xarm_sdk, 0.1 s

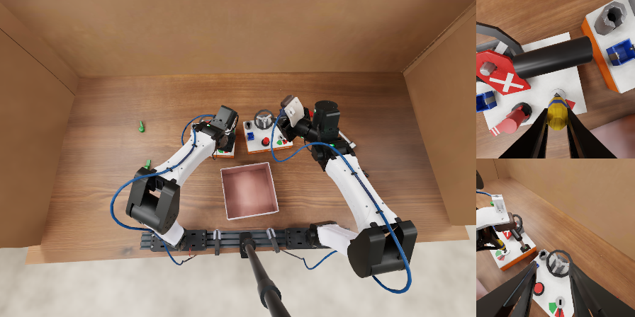R 392 -111 244, 67 57 -47, 69 -72 10, 39. L 361 83 104, 33 -5 -94, -30 -95 -5, 22. Camera 31 33 899, 31 -1 -95, -2 -100 0
right.set_servo_cartesian([391.7, -111.3, 244.4, 167.9, -61.1, 54.4])
right.set_gripper_position(351)
left.set_servo_cartesian([361.4, 83.4, 104.4, -176.8, -19.1, -18.4])
left.set_gripper_position(193)

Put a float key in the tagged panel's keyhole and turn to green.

right.set_servo_cartesian([391.9, -111.3, 244.5, 168.0, -61.1, 54.2])
right.set_gripper_position(356)
left.set_servo_cartesian([366.3, 81.8, 110.7, -176.9, -19.5, -18.5])
left.set_gripper_position(0)
